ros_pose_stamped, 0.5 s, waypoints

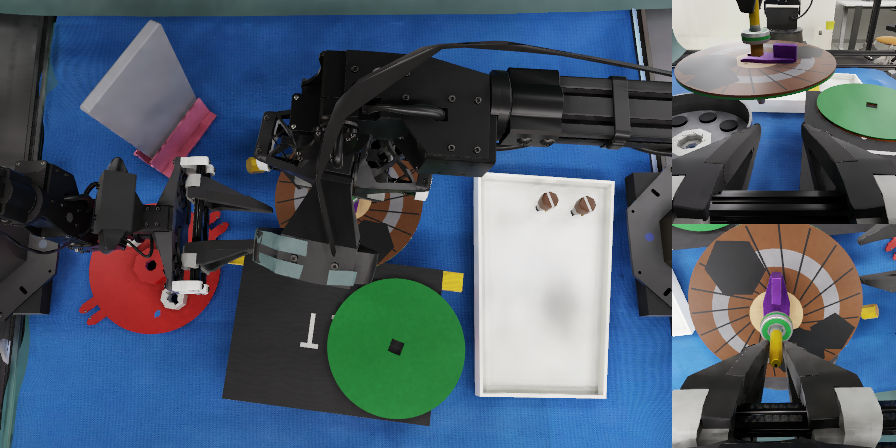R 27 -7 223, 0 -2 -100, 19 98 -2, 9. L -1 89 141, 0 -100 0, -100 0 0, 30. Camera -141 -7 792, 21 2 -98, 1 -100 -2
right_pose: {position: {x: 0.0266, y: -0.0068, z: 0.2233}, orientation: {x: 0.098, y: 0.995, z: -0.009, w: 0.001}}
right_gripper: {position: 0.0088}
left_pose: {position: {x: -0.0007, y: 0.0890, z: 0.1405}, orientation: {x: 0.501, y: -0.499, z: 0.500, w: 0.500}}
left_gripper: {position: 0.0303}

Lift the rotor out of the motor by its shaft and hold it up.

right_pose: {position: {x: 0.0087, y: -0.0021, z: 0.2315}, orientation: {x: 0.030, y: 1.000, z: -0.002, w: -0.001}}
right_gripper: {position: 0.0000}
left_pose: {position: {x: -0.0007, y: 0.0799, z: 0.1394}, orientation: {x: 0.501, y: -0.500, z: 0.499, w: 0.500}}
left_gripper: {position: 0.0298}
